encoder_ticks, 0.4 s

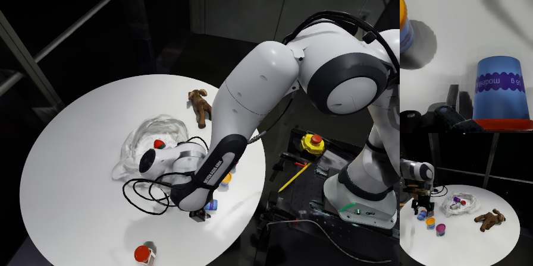R joints 14 41 11 -110 -6 121 7, 419 210 22, -48 -17 -86, -36 93 2, 79. Camera 327 497 860, 24 -55 -80, -92 -40 0
2206,2509,2175,793,1978,3424,2130,79

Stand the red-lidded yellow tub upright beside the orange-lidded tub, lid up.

2209,2499,2170,772,1974,3435,2141,35
